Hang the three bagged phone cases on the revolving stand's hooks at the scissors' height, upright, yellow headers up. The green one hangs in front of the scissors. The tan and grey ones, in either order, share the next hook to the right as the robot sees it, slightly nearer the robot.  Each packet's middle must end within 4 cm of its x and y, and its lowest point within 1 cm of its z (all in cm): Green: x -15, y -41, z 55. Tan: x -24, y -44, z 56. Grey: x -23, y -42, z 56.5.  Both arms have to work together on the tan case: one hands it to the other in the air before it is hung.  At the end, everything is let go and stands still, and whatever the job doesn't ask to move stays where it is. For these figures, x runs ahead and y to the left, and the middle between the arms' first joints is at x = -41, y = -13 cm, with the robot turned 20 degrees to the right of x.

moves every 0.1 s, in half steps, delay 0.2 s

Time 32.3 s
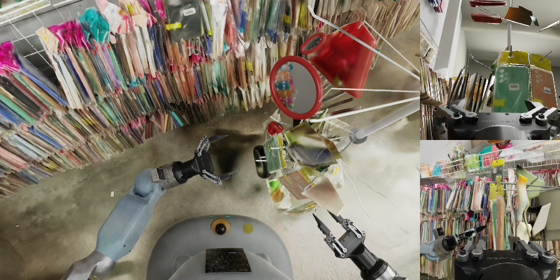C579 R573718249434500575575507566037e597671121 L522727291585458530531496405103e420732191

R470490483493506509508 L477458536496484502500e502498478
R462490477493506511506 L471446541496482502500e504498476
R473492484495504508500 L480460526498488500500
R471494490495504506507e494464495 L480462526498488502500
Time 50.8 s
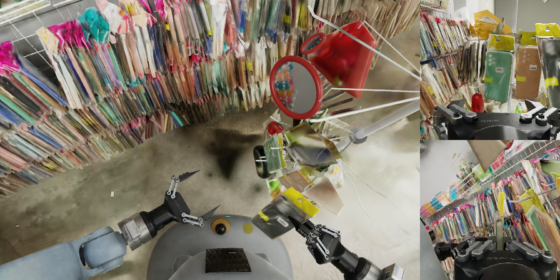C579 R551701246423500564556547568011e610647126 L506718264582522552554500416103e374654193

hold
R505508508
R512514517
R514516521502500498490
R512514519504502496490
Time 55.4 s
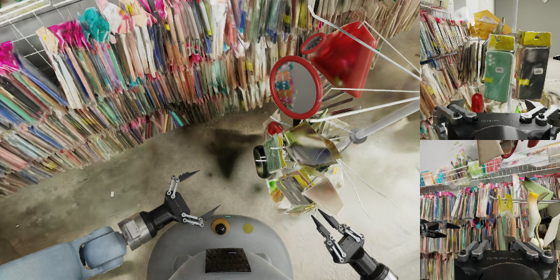C579 R569708247432500574573511567022e597660119 L507718264582522552554500416103e374654193

hold
hold
hold
hold
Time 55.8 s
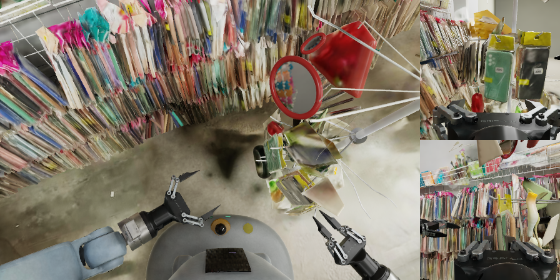C579 R569708247432500574573511567022e596659119 L507718264582522552554500416103e374654193

hold
hold
hold
hold
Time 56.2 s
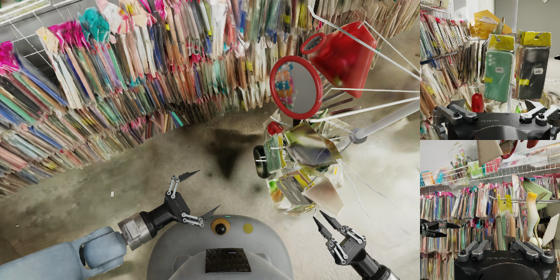C579 R569708247432500574573511567022e596659119 L507718264582522552554500416103e374654193

hold
hold
hold
hold
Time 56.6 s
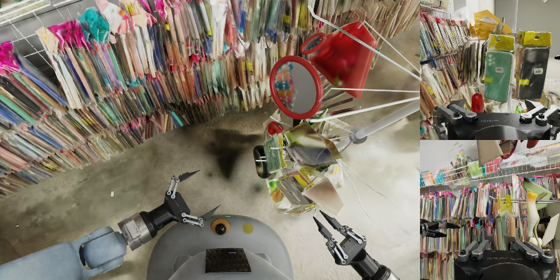C579 R569708247432500574573511567022e596659119 L507718264582522552554500416103e374654193

hold
hold
hold
hold
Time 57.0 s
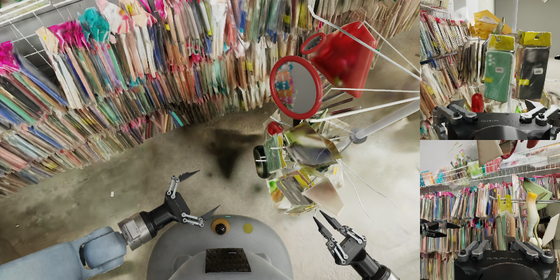C579 R569708247432500574573511567022e596659119 L507718264582522552554500416103e374654193

done
